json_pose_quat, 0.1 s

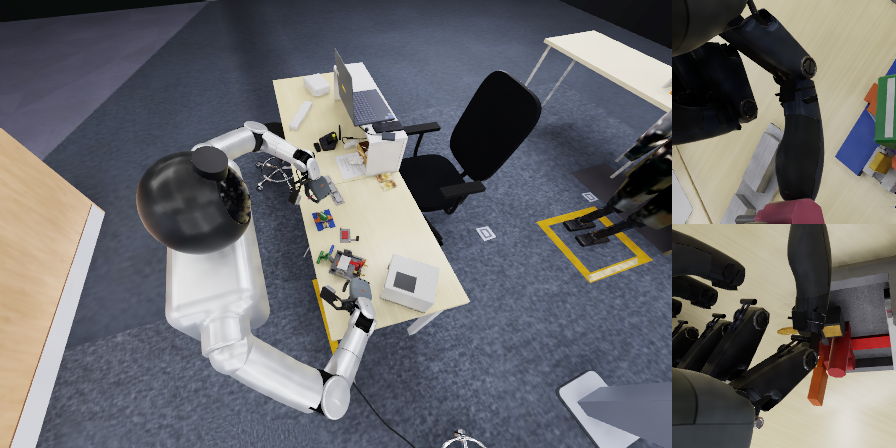R 322 -159 71, -31 13 -94, 40 92 0, 38, tips 22 90 51, 6 152 133, -22 87 78, -43 102 82, -63 120 75. L 328 313 138, -23 42 -88, -46 75 48, 10, tips 21 -60 64, 13 -124 130, -18 -101 59, -38 -117 63, -56 -130 67. Camera 177 -462 1081, 19 52 -83, 94 -34 0
{"right": {"position": [0.322, -0.159, 0.071], "rotation": [0.169, -0.199, -0.965, -0.032], "gripper": 0.038, "thumb": [0.022, 0.090, 0.051], "index": [0.006, 0.152, 0.133], "middle": [-0.022, 0.087, 0.078], "ring": [-0.043, 0.102, 0.082], "little": [-0.063, 0.120, 0.075]}, "left": {"position": [0.328, 0.313, 0.138], "rotation": [0.057, 0.263, -0.933, -0.240], "gripper": 0.010, "thumb": [0.021, -0.060, 0.064], "index": [0.013, -0.124, 0.130], "middle": [-0.018, -0.101, 0.059], "ring": [-0.038, -0.117, 0.063], "little": [-0.056, -0.130, 0.067]}}

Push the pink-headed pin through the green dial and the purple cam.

{"right": {"rotation": [0.170, -0.198, -0.965, -0.032], "gripper": 0.040, "thumb": [0.022, 0.090, 0.050], "index": [0.006, 0.152, 0.132]}, "left": {"position": [0.331, 0.310, 0.142], "rotation": [0.051, 0.252, -0.935, -0.243], "gripper": 0.000, "thumb": [0.020, -0.060, 0.064]}}
